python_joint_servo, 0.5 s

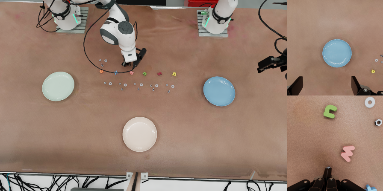R joints 38 28 16 -123 -16 148 4, 323 -70 31, -2 -1 -100, 88 -48 -1, 4. L joints 0 2 1 -96 1 93 -5, 550 529 419, -6 2 -100, 7 -100 -3, 89. Camera 870 25 1033, -31 0 -95, -2 100 1
right.servo_j([0.656, 0.489, 0.278, -2.143, -0.274, 2.584, 0.068])
right.gripper.move(0.004)
left.servo_j([-0.008, 0.034, 0.017, -1.675, 0.023, 1.616, -0.085])
left.gripper.move(0.089)

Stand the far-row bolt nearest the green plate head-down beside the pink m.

right.servo_j([0.668, 0.522, 0.268, -2.128, -0.304, 2.622, 0.090])
right.gripper.move(0.000)
